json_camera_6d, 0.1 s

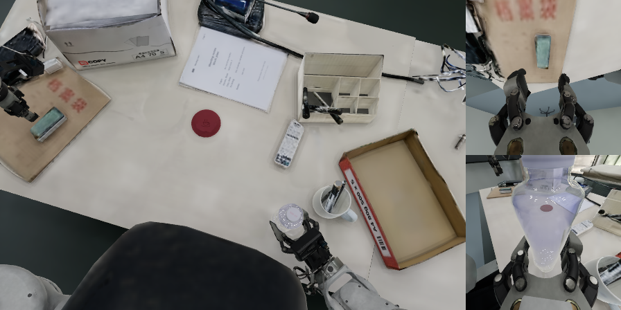R 122 148 851, -60 -73 33, 80 -58 15, 62. L -552 -120 917, 0 23 97, 77 62 -15, 60. Camera 1012, 0 -23 -97
{"right": {"position": [0.122, 0.148, 0.851], "rotation": [-0.087, -0.352, -0.932, 0.799, -0.584, 0.146], "gripper": 0.062}, "left": {"position": [-0.552, -0.120, 0.917], "rotation": [0.641, -0.746, 0.178, 0.767, 0.623, -0.151], "gripper": 0.060}}

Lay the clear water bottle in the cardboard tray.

{"right": {"position": [0.148, 0.147, 0.825], "rotation": [-0.124, -0.405, -0.906, 0.808, -0.571, 0.145], "gripper": 0.022}, "left": {"position": [-0.552, -0.120, 0.917], "rotation": [0.641, -0.747, 0.177, 0.767, 0.623, -0.151], "gripper": 0.060}}
